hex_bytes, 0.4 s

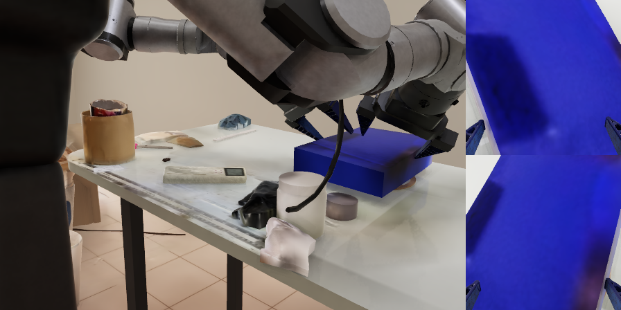R 301 198 809, 0 63 78, 89 35 -29, 103. L 215 203 892, 77 64 -4, 30 -42 -86, 103. Camera 283, 0 27 96, 100 -1 0

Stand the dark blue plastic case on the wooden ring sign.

7AC8248518008008000057A97C784C7F9804807000
